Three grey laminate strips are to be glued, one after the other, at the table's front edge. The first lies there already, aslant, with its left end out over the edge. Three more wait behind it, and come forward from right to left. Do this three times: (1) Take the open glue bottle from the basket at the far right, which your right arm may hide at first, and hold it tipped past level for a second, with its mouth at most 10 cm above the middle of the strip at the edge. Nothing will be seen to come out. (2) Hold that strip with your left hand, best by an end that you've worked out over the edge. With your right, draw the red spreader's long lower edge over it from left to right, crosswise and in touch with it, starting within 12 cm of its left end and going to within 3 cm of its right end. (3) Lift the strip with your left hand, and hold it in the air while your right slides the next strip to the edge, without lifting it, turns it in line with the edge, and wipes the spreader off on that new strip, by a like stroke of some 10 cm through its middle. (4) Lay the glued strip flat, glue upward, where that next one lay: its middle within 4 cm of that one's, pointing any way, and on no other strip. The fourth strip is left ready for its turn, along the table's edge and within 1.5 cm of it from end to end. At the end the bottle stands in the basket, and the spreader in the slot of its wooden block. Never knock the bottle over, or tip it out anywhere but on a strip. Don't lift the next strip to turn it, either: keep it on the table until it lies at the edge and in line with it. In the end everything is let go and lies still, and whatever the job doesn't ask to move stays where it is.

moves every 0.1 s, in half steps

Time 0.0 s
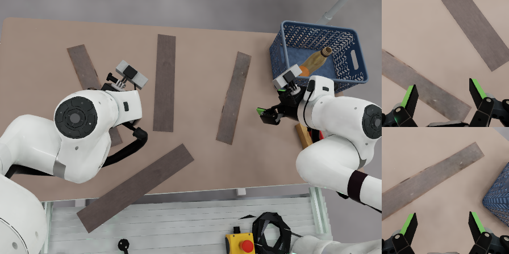C568 R601691343478585547573482566087e655580222 L488696332515588545588509453087e450582210

R509488505500504502500 L486498486495504503500
R521478511500510502500 L472498472491508505500
R540458520501518504500 L447492446485514508500
R551448526501524506500 L435490430480520511500
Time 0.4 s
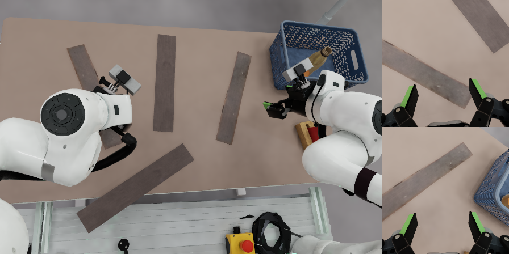C568 R606685346480584550580484558087e656580219 L481696325514592536583509445087e446583203

R569442536501530508500 L418488413476524515500
R584444545499534510500 L408486408473526516500
R597460555501536510500 L403488403471526516500
R599476555501538510500 L407488406471526516500
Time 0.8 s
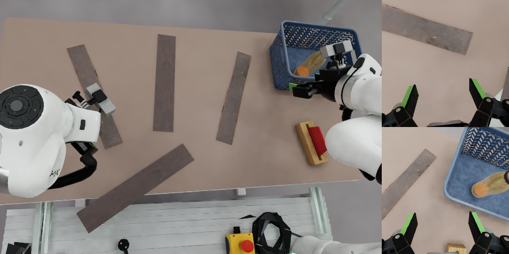C568 R625675356488583554593491535087e657581216 L462694305507599515570505429087e440587186

R597490557501536510500 L419490417476524515500
R595494558501532510500 L429490431480520511500
R580496550501528508500 L452494453487514508500
R567496540501524506500 L468496467491508505500
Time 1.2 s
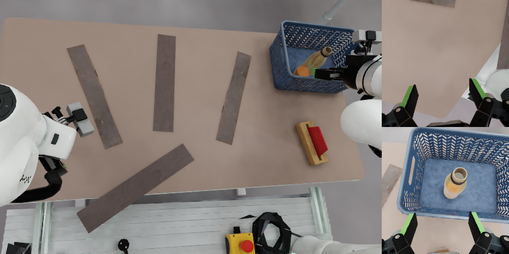C568 R644673367495582557599498512087e656580223 L449692292501600501560500420087e438591177

R541496526501516504500 L488500486495504503500
R530498518502510502500 L495500495
R513500510
R505500505
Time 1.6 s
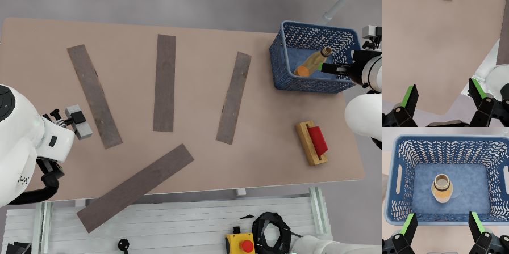C568 R649673370497582557600500505087e656580226 L448692291500600499559500419087e438592177

hold
hold
R498510514502500500500
R498520526506500501500
R495540548512500502500
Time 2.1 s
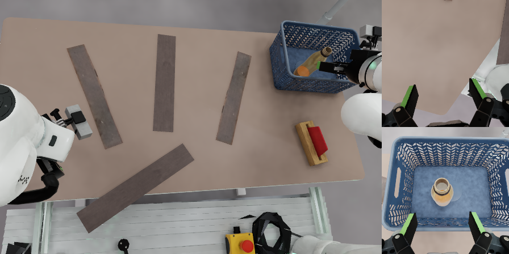C568 R649676373497580560600500505087e655581231 L448692291500600499559500419087e438591177

R496552558516500500500
R496554556512500500500
R497548550506500501500
R499528536502500500460
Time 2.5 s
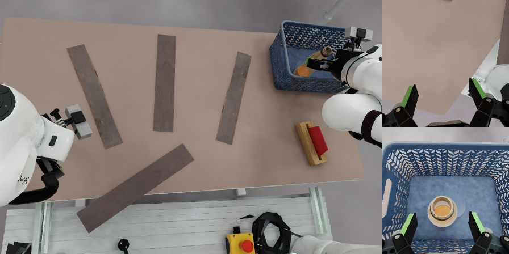C568 R648686384497576565600500505086e655583246 L448692291500600499559500419087e438591177

R498520526502500500460
R499510510500500500460
R500502502500500500460
R500496500500500500460
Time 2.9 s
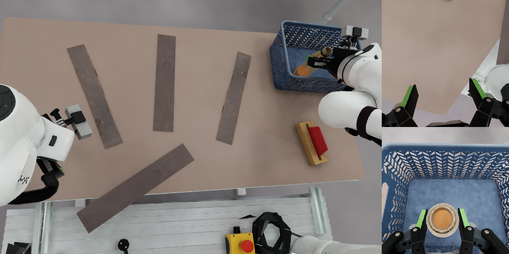C568 R648688386497576565600500506053e655585250 L448692291500600499559500419087e438591177

R500500498500500500460
R500500498500500500460
R500500498500500500460
R500480498500500500460
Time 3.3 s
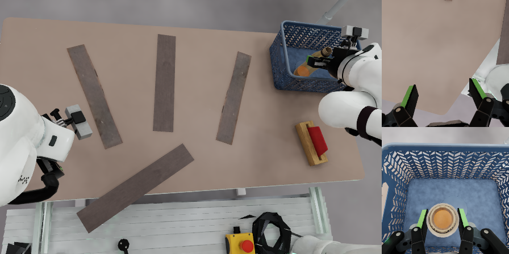C568 R648688386497575566600500506052e655584249 L448692291500600499559500419087e438591177

R500462498
R500426498
R500406500
R500382500
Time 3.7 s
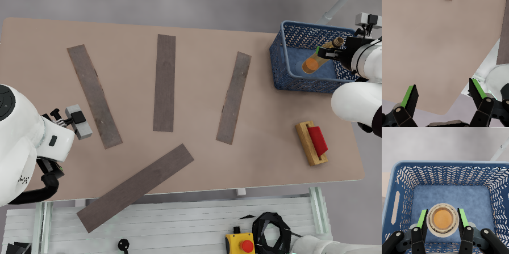C568 R648672386497575566600500505052e655582240 L448692291500600499559500419087e438591177

R500374500
R475390480496500501490
R447412462494500501490
R412458437490500501490
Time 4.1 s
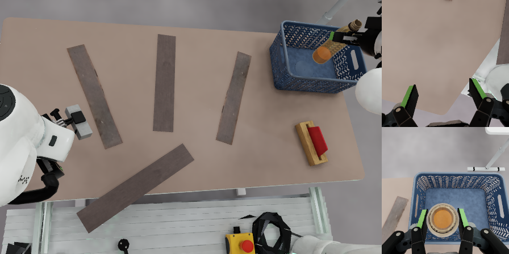C568 R640650380496577564600501506052e655580226 L448692291500600499559500419087e438591177

R400488425490500501490
R395510418488500500490
R399508419488502500490
R401508417486502500490
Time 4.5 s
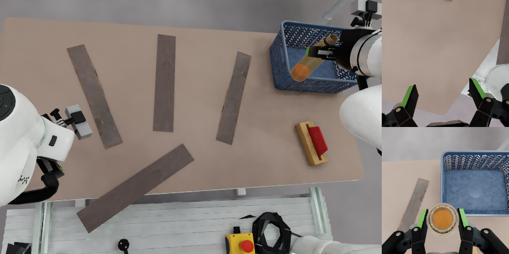C568 R618651363495583556600502506052e652581215 L448692291500600499559500419087e438591177

R399512419486500500490
R401524417484500500490
R403528417482500501490
R403528417482500501490
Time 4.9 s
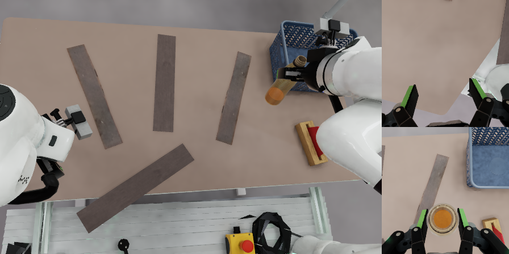C568 R597657345495589545600502506052e651582210 L448692291500600499559500419087e438591177

R403528417482502501490
R403530417482502501490
R401532419479500503490
R400532421479500503490
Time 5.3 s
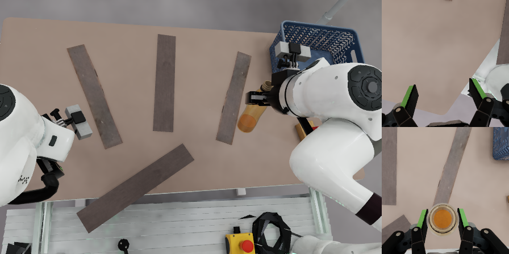C568 R576664327494594533600504505052e649582211 L448692291500600499559500419087e438591177

R400532421480500501490
R399532417482500501490
R399532417482500501490
R401532419480500501490
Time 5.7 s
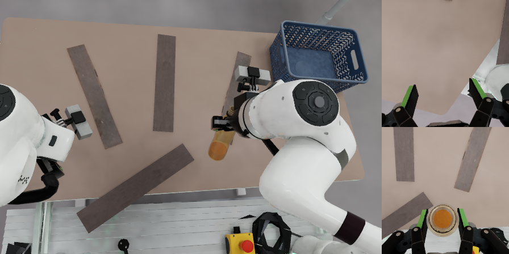C568 R555671309494598519600506504052e646581217 L448692291500600499559500419087e438591177

R399532419480500501490
R399530419479502503490
R401530419480502501490
R401530417480500501490
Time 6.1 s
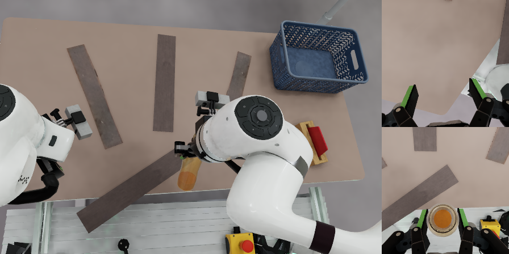C568 R535678291492600504600507503052e640583229 L448692291500600499559500419087e438591177

R398530421482500501490
R400530421482500501490
R401530419482500501490
R413524433484500502490
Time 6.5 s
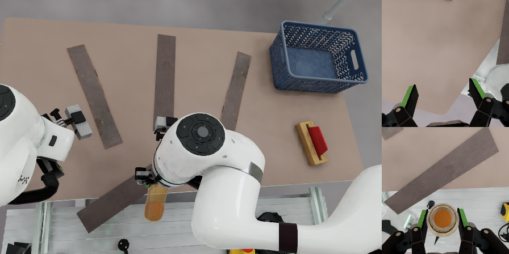C568 R514685273491599491600509502052e631587244 L448692291500600499559500419087e438591177

R427522445486500500490
R451512463490500499490
R465506475494500499490
R485500492
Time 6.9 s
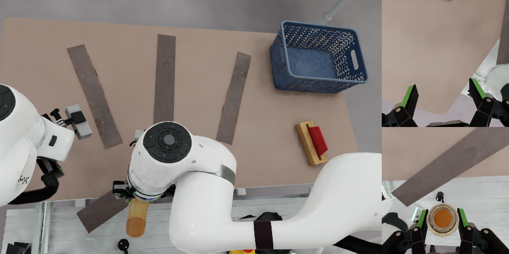C568 R505688266491598485600509501052e624592252 L448692291500600499559500419087e438591177

R496498497
hold
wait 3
R498500498492500501490
R498502498486500502490
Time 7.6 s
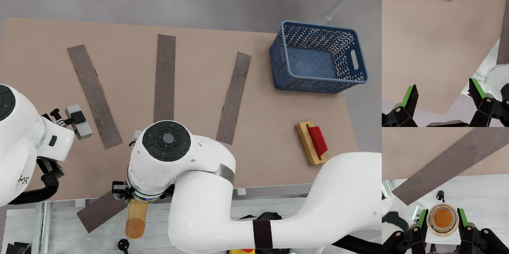C568 R505688265491598482600509501052e624593253 L448692291500600499559500419087e438591177

R499508496471500502490
R497512493463500503490
R496512489455500504490
R496512489451500505490
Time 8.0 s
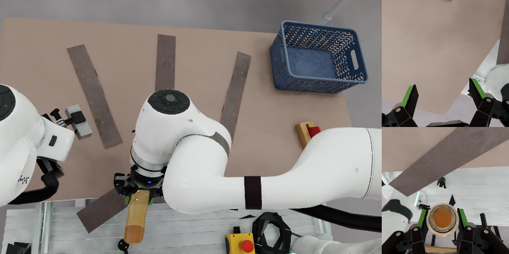C568 R505691264489589456599510497052e623599262 L448692291500600499559500419087e438591177

R498512488447498504490
R496512489447498504490
R496510489449500505490
R496508489451500505490
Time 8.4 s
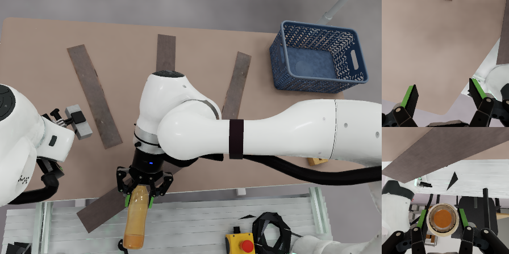C568 R505694262488566426599511494052e621611276 L448692291500600499559500419087e438591177

R497506490457500504490
R495506493463500505490
R495502495475500502490
R497498495484500502490
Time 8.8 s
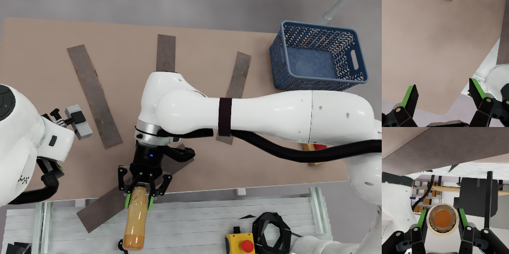C568 R505696260487547413599511491052e620621284 L448692291500600499559500419087e438591177

R498496498492500501490
hold
hold
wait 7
R500498502508500499490
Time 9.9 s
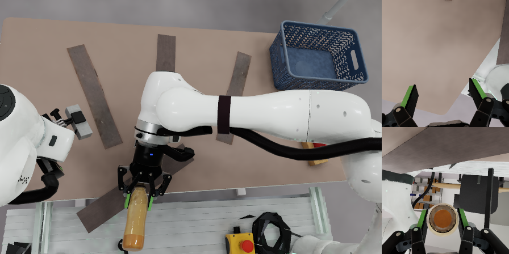C568 R505695260486545412599512491052e620621284 L448692291500600499559500419087e438591177

R499496504516500498490
R499492504531500498490
R502492502539500498490
R503492507549502495490
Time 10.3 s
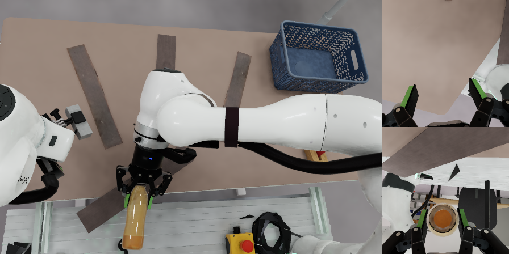C568 R504693261487564424599512494052e621612277 L448692291500600499559500419087e438591177

R503490510553502496490
R501488510555500496490
R503490510555500496490
R506490517555502496490
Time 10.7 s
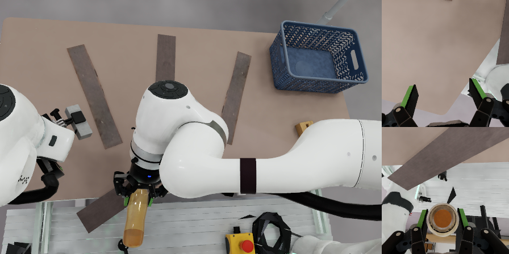C568 R504690263489588455599511498052e623598262 L448692291500600499559500419087e438591177

R511488520555502496490
R540478544553500496490
R565472566551500497490
R593466586536502499490
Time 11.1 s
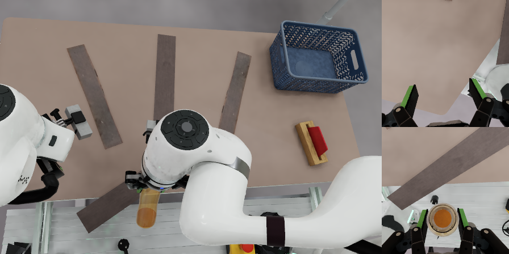C568 R514684274492599489600508502052e629589246 L448692291500600499559500419087e438591177

R597468583526500500490
R598470587520500501490
R597468585520500501490
R597468581518500501490 L515502494500500500493
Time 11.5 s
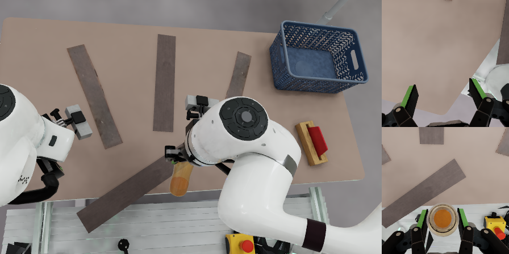C568 R535677292493600505600507503052e640583231 L448692291500600499559500419086e438592177

R597466581518500499490 L530502490500500500493
R595468583520500501490 L559506480
R595466583520500501490 L574506476
R599466583520500499490 L596510467
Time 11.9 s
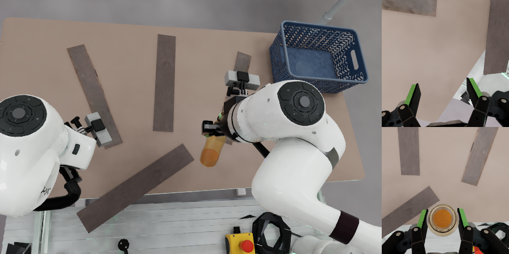C568 R555671309494598518600506503052e646581219 L461694287500600499559499419080e437592175

R599466583520500499490 L606510465
R597466585520498499490 L615512462
R597466583520498499490 L616512464
R597464585520500499490 L612516466
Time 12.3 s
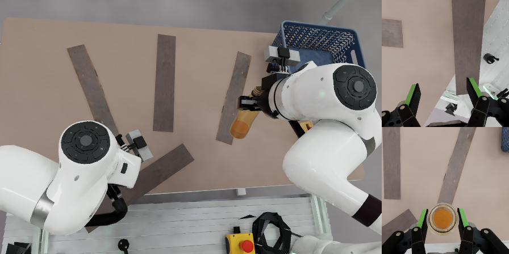C568 R576663327495595532600504504052e650581213 L484696279500600499559500419080e435592177

R597466585520500499490 L610516467
R597466583520500499490 L582530476
R597466583520498499490 L559542484
R597466581520498499490 L525544496
